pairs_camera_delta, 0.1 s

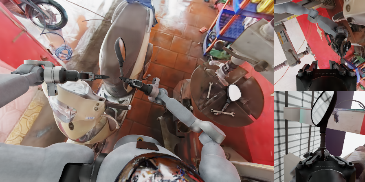R -84 -71 720, -82 -33 -46, -50 2 87, 9. L -141 -63 624, 96 2 27, -27 -7 96, 34. Camera 962, 0 -36 -93

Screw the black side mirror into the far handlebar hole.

R: position x=+8 y=+16 z=-32 rotation rx=+2.4 ry=-2.3 rz=-4.9 grip=-9 | L: position x=+8 y=-1 z=+2 rotation rx=-0.1 ry=+0.2 rz=-0.1 grip=-1
